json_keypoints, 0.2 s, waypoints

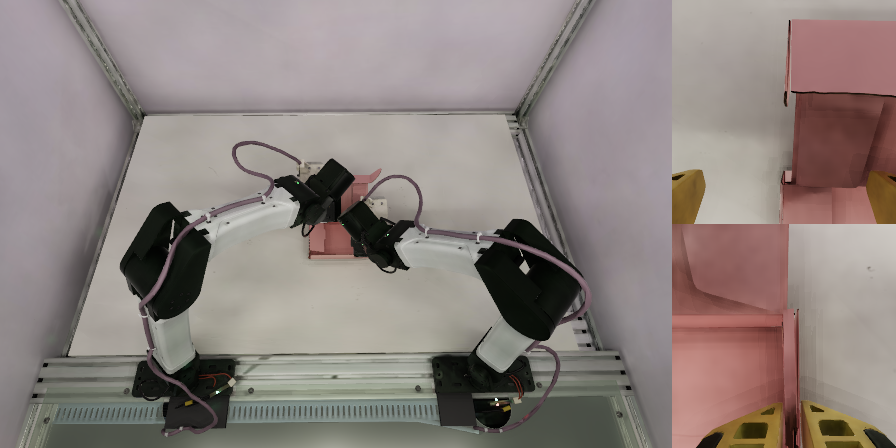R 310 -90 40, 58 2 -81, 2 -100 0, 7. L 365 52 92, 57 7 -82, 5 -100 -6, 81. Camera -112 -3 852, 49 -1 -87, -1 -100 0
{"right": {"points": [240.1, -91.8, 137.6, 309.7, -76.6, 40.0, 310.3, -103.3, 40.0]}, "left": {"points": [297.4, 42.8, 190.9, 367.8, 1.3, 89.5, 362.9, 102.3, 95.3]}}

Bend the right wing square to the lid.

{"right": {"points": [240.1, -91.7, 137.6, 309.7, -78.1, 40.0, 310.3, -101.7, 40.0]}, "left": {"points": [299.1, 40.9, 190.0, 369.1, -1.5, 88.6, 364.5, 100.1, 94.1]}}
